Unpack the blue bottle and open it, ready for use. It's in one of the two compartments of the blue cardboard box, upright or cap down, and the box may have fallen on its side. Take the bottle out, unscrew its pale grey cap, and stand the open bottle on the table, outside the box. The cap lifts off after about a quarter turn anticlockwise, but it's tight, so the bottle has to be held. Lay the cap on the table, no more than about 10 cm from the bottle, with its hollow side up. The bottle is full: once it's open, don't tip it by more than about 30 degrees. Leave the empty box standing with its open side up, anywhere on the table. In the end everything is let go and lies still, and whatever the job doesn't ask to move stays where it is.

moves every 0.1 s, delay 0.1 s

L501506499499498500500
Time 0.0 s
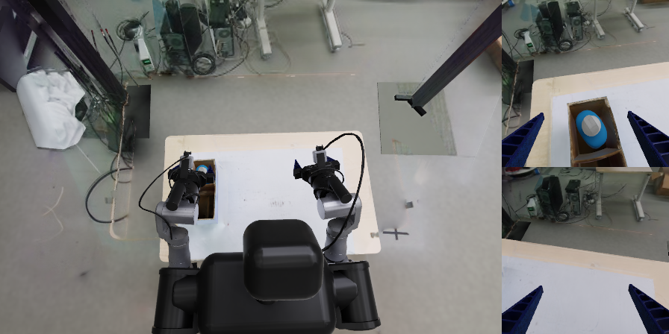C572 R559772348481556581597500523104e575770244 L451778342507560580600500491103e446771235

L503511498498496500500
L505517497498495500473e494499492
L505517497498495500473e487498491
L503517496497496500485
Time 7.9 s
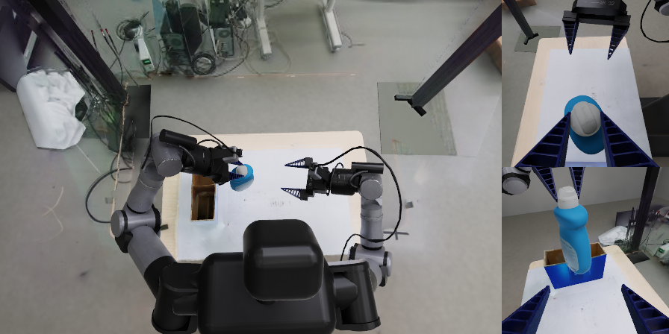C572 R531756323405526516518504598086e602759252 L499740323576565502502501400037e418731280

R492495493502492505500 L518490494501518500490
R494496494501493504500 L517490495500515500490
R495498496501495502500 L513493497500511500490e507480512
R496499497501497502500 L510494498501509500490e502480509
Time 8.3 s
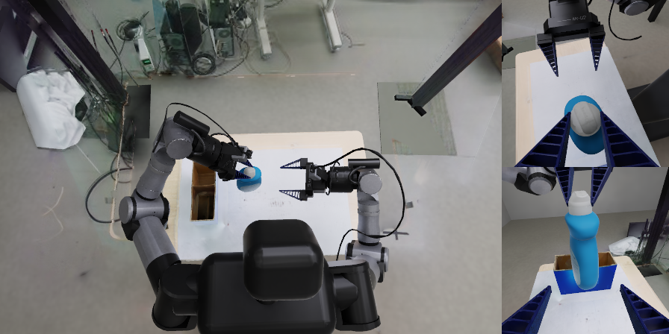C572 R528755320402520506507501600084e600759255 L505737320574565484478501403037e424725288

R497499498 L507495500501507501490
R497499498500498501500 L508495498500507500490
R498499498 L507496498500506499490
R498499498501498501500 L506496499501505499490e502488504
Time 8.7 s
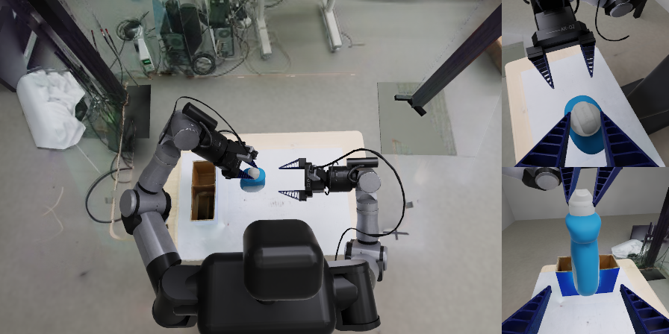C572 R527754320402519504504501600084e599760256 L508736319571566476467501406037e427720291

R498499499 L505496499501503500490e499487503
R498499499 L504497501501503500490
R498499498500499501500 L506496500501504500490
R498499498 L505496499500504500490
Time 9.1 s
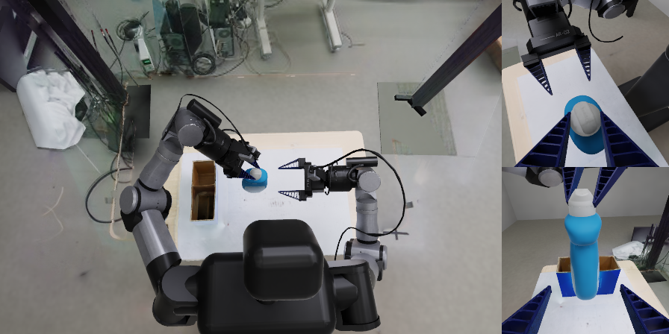C572 R527754319402518503503500600084e599759257 L510735318570566471461501408037e428716292

L503497500
L502499501e497495500
L502499500e496496499
L501498502
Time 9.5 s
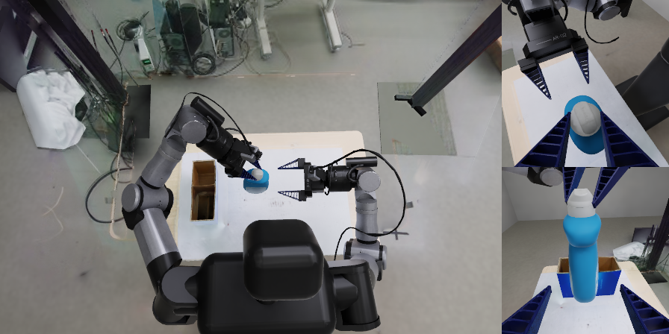C572 R526754319402518502502500600084e599760257 L511735318569565469458500409037e429715293

L501498501
hold
hold
hold
hold
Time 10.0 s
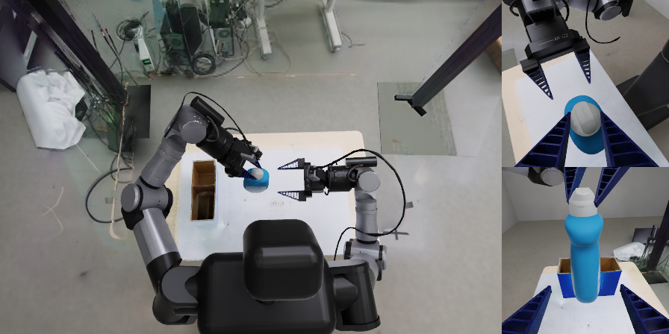C572 R526754319402518502502500600084e599760257 L511734318569566469459501409037e429715293

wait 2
R495503500500499501500
R489506500
R479509499500500502494
R474509499500501502494
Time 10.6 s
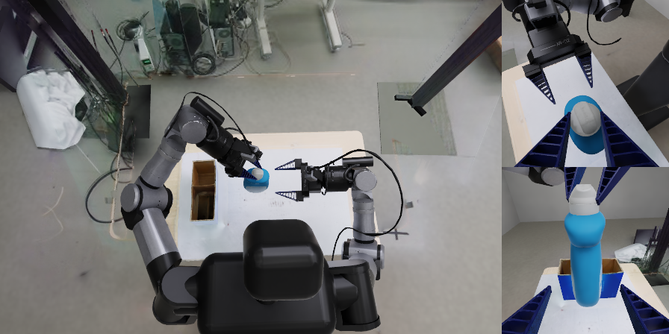C572 R523755319401516501501500600082e597761257 L511734318569565470459501409037e429714293

R480508499
R484505500500500501495
R485503500500500500495
R486502500
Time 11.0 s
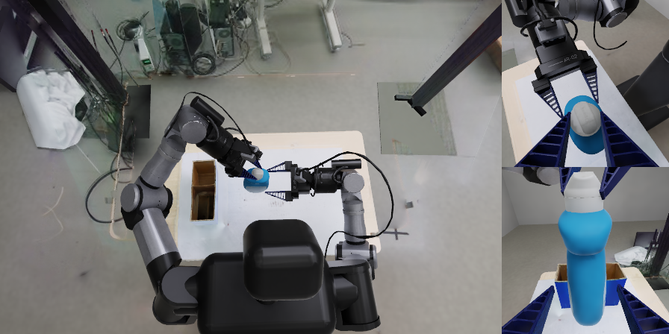C572 R515758319401514502502500600075e592763256 L511734318569565470459501409037e429714293

R488501501
R490502501e491503500
R495501500
R496500500
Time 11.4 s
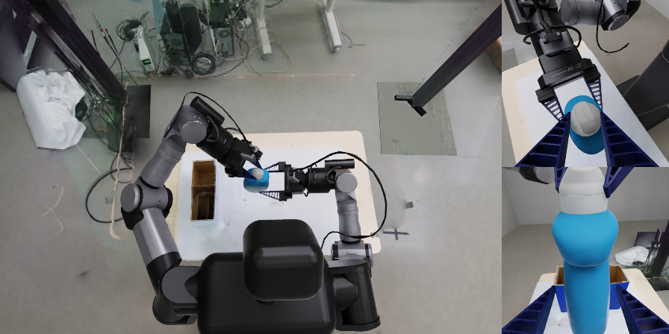C572 R510759319401514501501500600074e589764256 L511734318569565470459501409037e429714293

R496501501
R495501501
R495501501
R495501501
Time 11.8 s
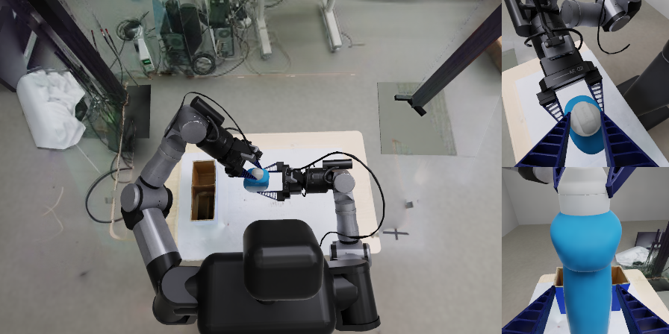C572 R508759319401514501501500600074e588765256 L511734318569565470459501409037e429714293

R496500501500500500460
R498500501501500500460
R499501501500501500460e505499499
R500501500500501500460e505499499
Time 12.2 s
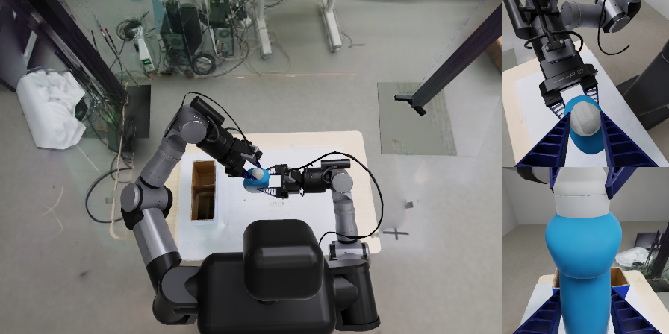C572 R507759319401514502501499600050e587765257 L511734318569565469459501409037e429714293

R501501499500500500460
R501501499500500500460
hold
L500500501501500500524
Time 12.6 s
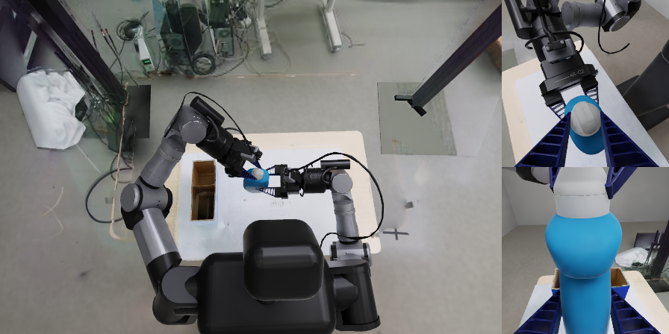C572 R507759319401514502502499600049e588764256 L511734318569565469459501409037e429714293

L500500501501500500524
L500500500500500500521
hold
hold
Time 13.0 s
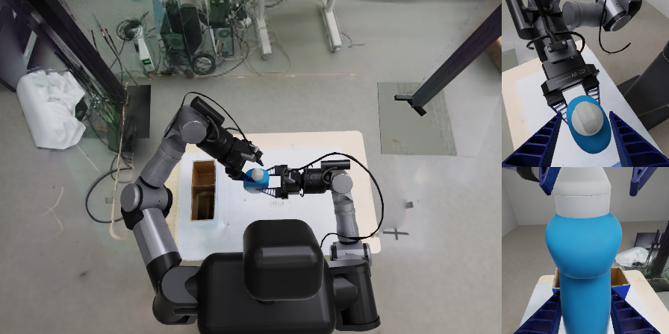C572 R507759319401514502502500600049e588764256 L511734318569566470459502409060e429714293

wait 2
L492492503
L484484506500500499500
L482487507498497494500
L482497505495495490500
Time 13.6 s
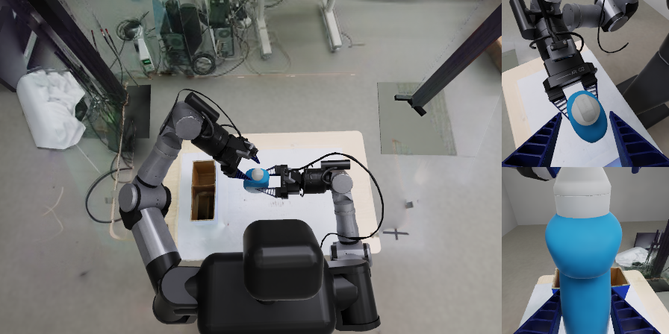C572 R507759319401514502502499600049e588764256 L507730319570564469459502409060e427713293

L482506504494494487500
L483507503494494486500
L486507502494496488500
L489506502495496490500
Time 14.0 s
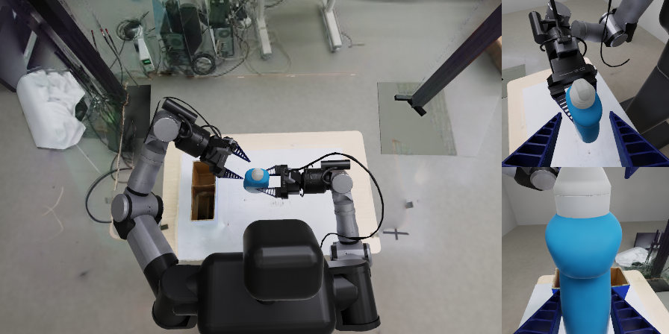C572 R507759319401514502502499600049e588764256 L500731321582548470465501406060e421720287

L494503502477488498500
L498501501459480505500
L500500502453479507500
L500502501452481507500
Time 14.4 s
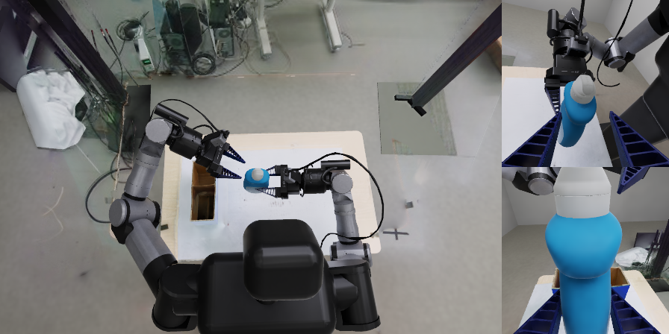C572 R507759319401514502502499600049e588764256 L498732321589536471485462409060e418724284

L500502501452482508500
L500502501451483508500
L499502501451485507500
L499502502450486507500
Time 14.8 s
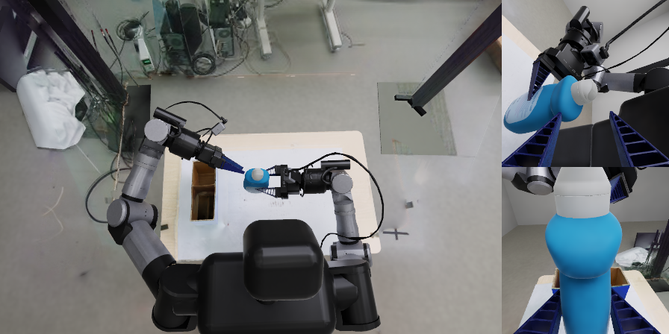C572 R507759319401514502502499600049e588764256 L499732321592526471512410457060e416724283

L499502502449487507500
L500502501449488507500
L500503501449490507500
L500502500449492506500e498510494
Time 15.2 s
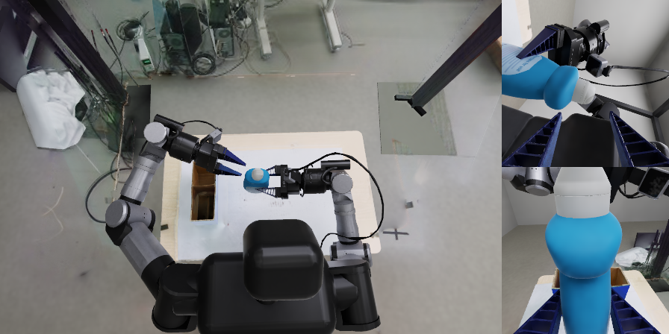C572 R507759319401514502502499600049e588764256 L499731321595515473524409534060e415725281

L499503501449493506500e498511493
L500501501449494505500
L500501501449495506500
L500502500448497506500
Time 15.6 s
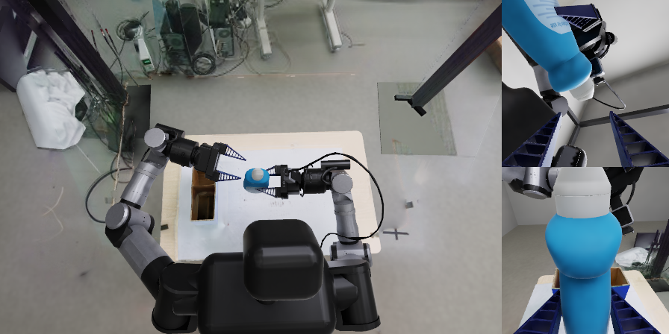C572 R507759319401514502502499600049e588764256 L498731321597504474525461589060e414728279

L501505499470498501500
L502508499491499497500e504516495
L502508500497499494500e508521496
L501507501497498494500
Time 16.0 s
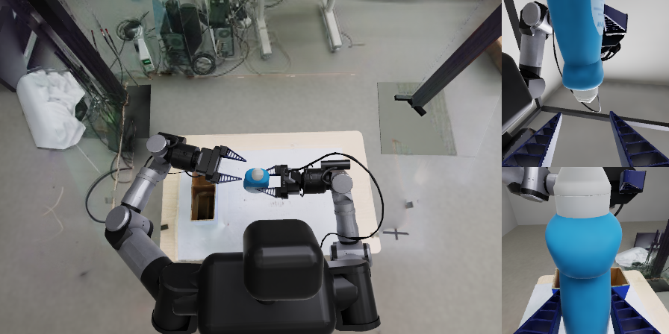C572 R507759319401514502502499600049e588764256 L499733321597495476524496597060e413731277

L501507500497498495500
L502505500498499495500
L502505501498499496500
L501505501498499496500
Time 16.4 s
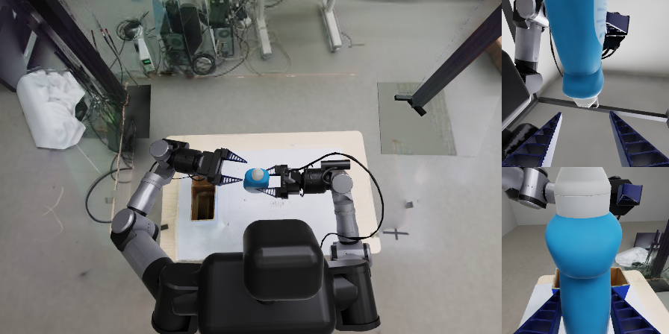C572 R507759319401514502502499600049e588764256 L500735321597488478522498598060e416736275

L501506500498499495500e509515496
L500504500498499497500e508513496
hold
hold
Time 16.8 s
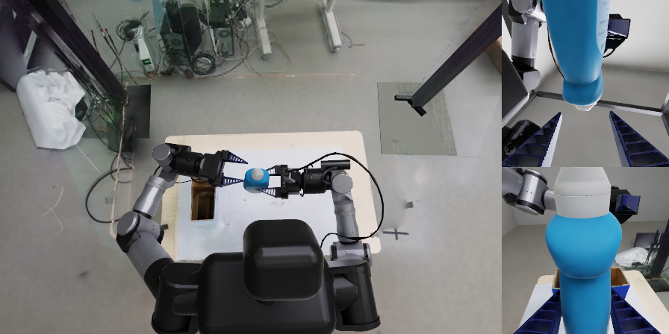C572 R507759319401514502502499600049e588764256 L500737321596482480521500598060e418741274

hold
hold
L507500498
L512499496
L516497495500501501496
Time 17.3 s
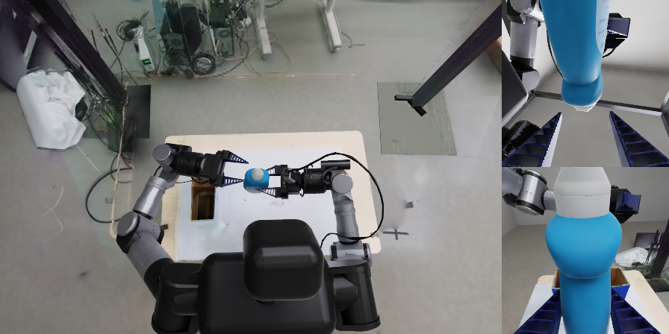C572 R507759319401514502502499600049e588764256 L502736321596482480520500598060e418741274

L516498495
L514497496
L512498497
L509499498
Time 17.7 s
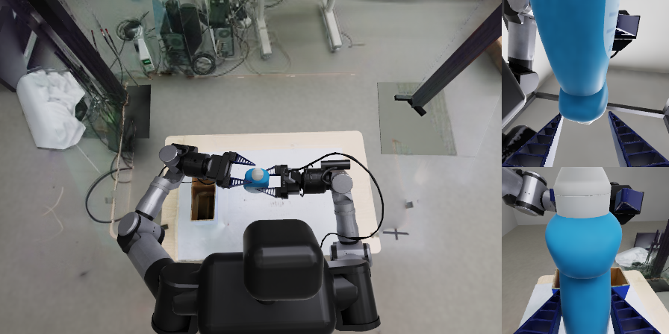C572 R507759319401514502502499600049e588764256 L507735319596483479521500598057e418742273

L505500498
L504501499
L506501499
L507500499
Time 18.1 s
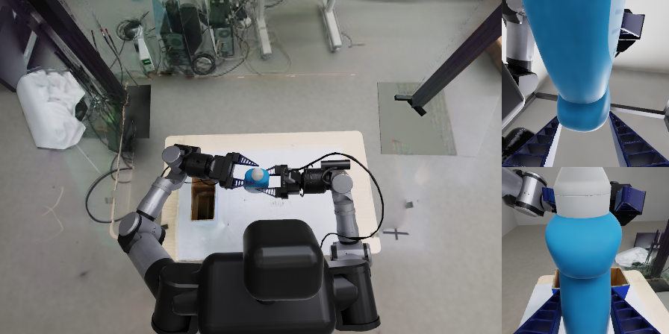C572 R507759319401514502502499600049e588764256 L510735318596483479521500598057e419742273

L506499499
L504500499
L503500499500500500460
L503500500500500500460
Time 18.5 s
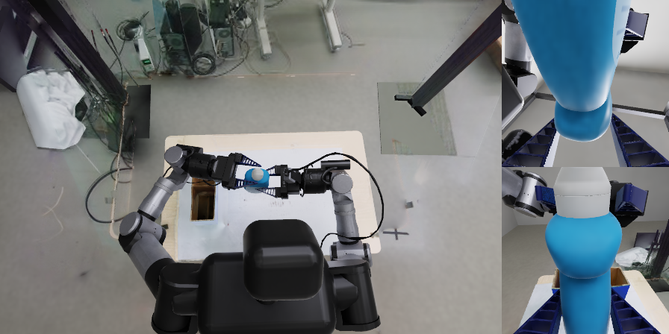C572 R507759319401514502502499600049e588764256 L512735318596483479521500598050e419742273

L502501500500500500460
L501501500500500500464
L501501500500500500464
L501500500500500500464
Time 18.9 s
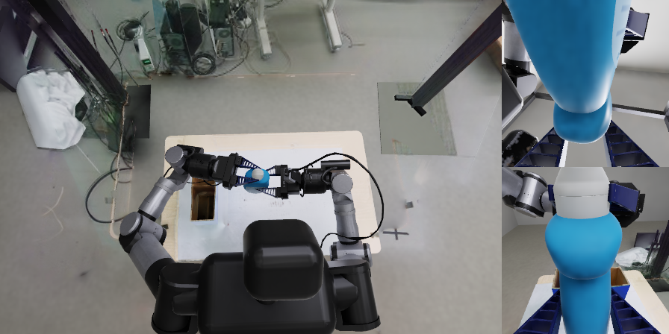C572 R507759319401514502502499600049e588765256 L512735318596483479521500598037e419743273

R500500502500501500490 L501500501500497500490
R500500503500503500490 L500501503500495500490
R499500506500506500490 L499500506500490500490
R499499509500508500490 L499500508501486500490
R499499509499510500490 L498500509501484500490
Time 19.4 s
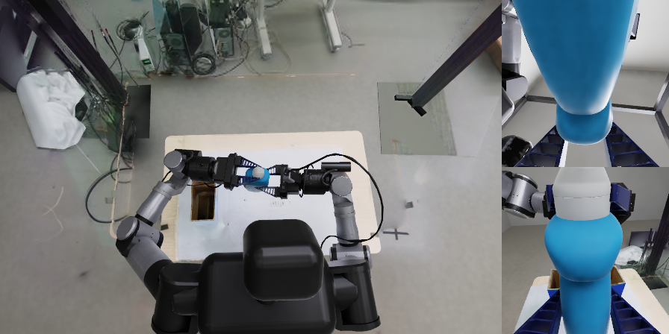C572 R507759321401514508508500600049e588765254 L512735320598483490510500599037e416744269

R499499510499511500490 L498499509501483500490
R500499510500510501490e506501487 L499499508501482500490
R499499510500510501490e509500488 L499499508501482500490
R500500509500510500490 L498500508501483500490
